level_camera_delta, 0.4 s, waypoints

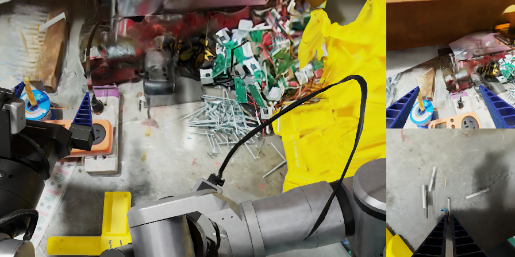R -7 821 97, 12 97 22, 86 0 -50, 11. L -219 643 304, 16 26 95, 99 2 -17, 103. Camera 835, 0 94 35, 100 0 0

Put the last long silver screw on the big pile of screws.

R499501500500500500489
